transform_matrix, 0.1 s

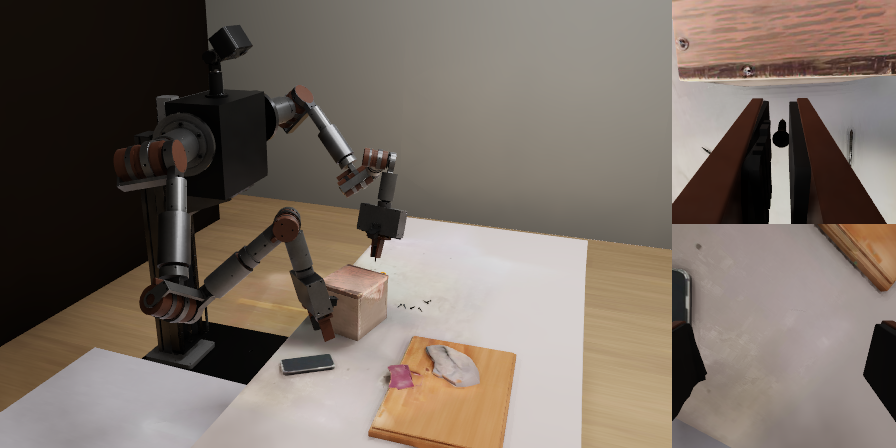R 459 -438 183, 28 3 -96, 63 -76 16, 72. L 452 36 192, -7 -29 -95, -96 29 -2, 7. Camera 940 -1679 936, -32 88 -34, 94 34 0
right matrix: 0.726 0.627 0.282 0.459 0.647 -0.762 0.027 -0.438 0.232 0.163 -0.959 0.183; gripper: 0.072
left matrix: -0.283 -0.957 -0.071 0.452 -0.912 0.291 -0.289 0.036 0.297 -0.017 -0.955 0.192; gripper: 0.007

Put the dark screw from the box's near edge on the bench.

right matrix: 0.726 0.628 0.281 0.459 0.648 -0.761 0.027 -0.438 0.231 0.162 -0.959 0.183
left matrix: -0.240 -0.967 -0.092 0.483 -0.886 0.256 -0.387 0.069 0.398 -0.011 -0.918 0.144; gripper: 0.000
